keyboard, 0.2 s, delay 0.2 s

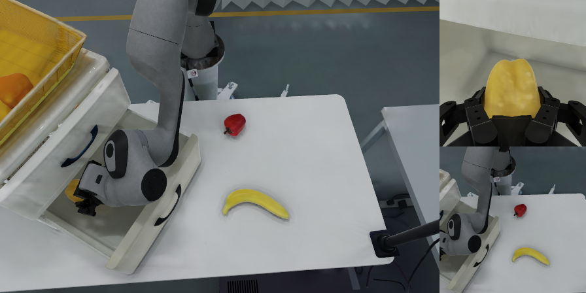R -385 792 272, -76 63 16, 20 -2 98, 63. Camera 862, 0 88 47, 100 -1 0

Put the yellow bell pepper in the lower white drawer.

> a1 x34
